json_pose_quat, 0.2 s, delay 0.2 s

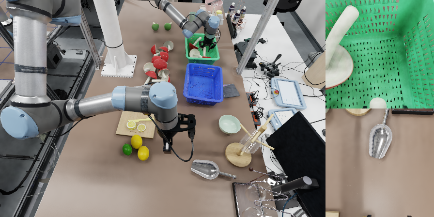R 434 -835 332, 10 -6 -99, -1 -100 5, 52. L 718 174 69, 2 25 -97, 100 -9 0, 51. Camera 420 -1130 1011, -3 57 -82, 100 6 1
{"right": {"position": [0.434, -0.835, 0.332], "rotation": [0.028, 0.998, -0.006, 0.048], "gripper": 0.052}, "left": {"position": [0.718, 0.174, 0.069], "rotation": [0.087, -0.731, -0.670, -0.092], "gripper": 0.051}}

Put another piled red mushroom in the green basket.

{"right": {"rotation": [0.027, 0.998, -0.006, 0.048]}, "left": {"position": [0.718, 0.174, 0.104], "rotation": [0.089, -0.730, -0.671, -0.092], "gripper": 0.052}}
